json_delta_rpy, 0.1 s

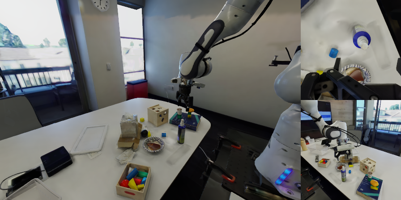R 455 -157 270, 0 1 -100, -86 51 1, 87. Camera 159 533 617, 60 -72 -36, -77 -63 -2

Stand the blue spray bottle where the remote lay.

{}
